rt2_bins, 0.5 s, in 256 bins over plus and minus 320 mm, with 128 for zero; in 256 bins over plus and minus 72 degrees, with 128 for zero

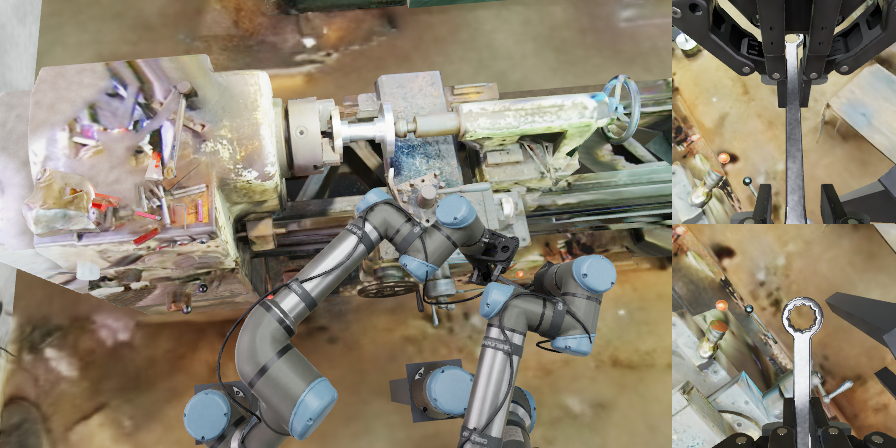R 214 -508 61, 5 7 -100, -82 57 0, 12. L 263 -437 62, -33 -47 -82, -82 58 0, 35. Camera 24 -16 1410, 29 -3 -96, -10 -100 0

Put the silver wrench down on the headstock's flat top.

0 128 128 128 128 128 128 255 128 128 128 128 128 127 255
